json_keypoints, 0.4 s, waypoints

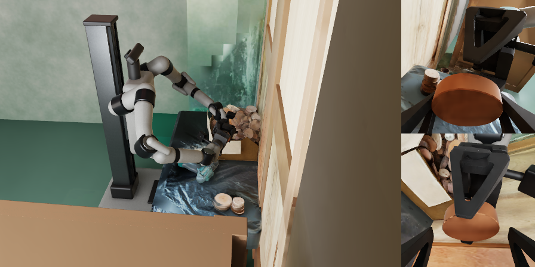R 423 -61 267, 27 93 -26, 34 16 92, 78. L 428 -39 257, 2 -100 -8, -94 -5 34, 62. Camera 448 -1541 1311, -8 82 -56, 100 9 0
{"right": {"points": [391.5, -172.0, 298.1, 406.6, -68.8, 221.1, 440.3, -52.7, 312.0]}, "left": {"points": [424.6, 80.5, 266.4, 389.1, -41.1, 271.4, 466.0, -37.1, 243.2]}}

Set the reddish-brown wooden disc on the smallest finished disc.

{"right": {"points": [395.8, -152.6, 293.5, 410.9, -48.9, 217.2, 444.6, -33.3, 308.1]}, "left": {"points": [424.7, 80.6, 266.2, 392.4, -40.9, 270.0, 462.5, -37.3, 244.2]}}
